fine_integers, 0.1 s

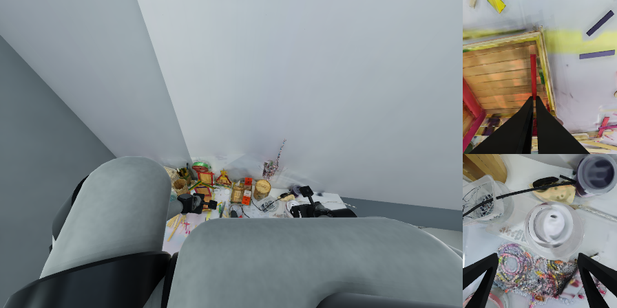R 304 -277 145, 44 8 -89, 17 -98 0, 89. L 364 242 29, 12 0 -99, -98 13 -12, 3. Base. Camera 65 59 789, 69 0 -72, 0 -100 0
30391,-27745,14464,-30063,-2626,-7135,8938,36416,24222,2870,-20087,22938,-1178,308,0,0,0

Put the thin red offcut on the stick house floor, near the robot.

30398,-27755,14463,-30064,-2633,-7140,8938,36386,23995,2561,-20077,23001,-1188,113,-28,7,-3
